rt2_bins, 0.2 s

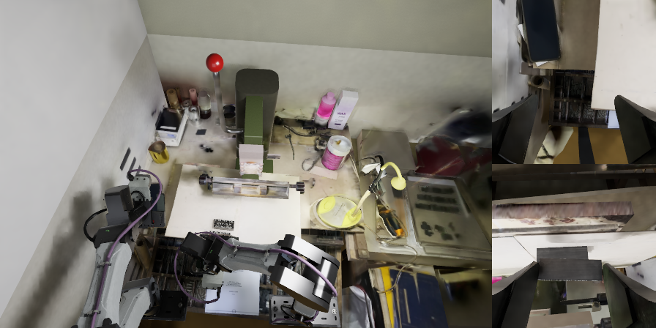R 201 42 43, 38 7 -92, 2 100 9, 69. L 253 268 114, 70 0 -71, 0 -100 1, 87. Camera -83 -37 947, 54 0 -84, 4 -100 2

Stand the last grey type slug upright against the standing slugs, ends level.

0 128 128 128 128 128 128 81 128 128 128 128 128 128 1
